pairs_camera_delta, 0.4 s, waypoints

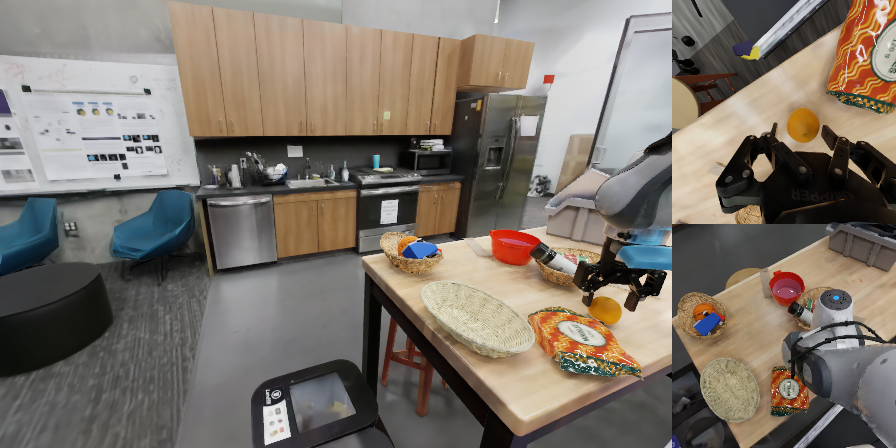R 609 185 605, 2 95 33, -97 -5 23, 78. Camera 414, -1 -94 -33

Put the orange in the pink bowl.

position x=-6 y=+6 z=+0 rotation rx=+0.3 ry=-0.8 rz=+0.6 grip=-40
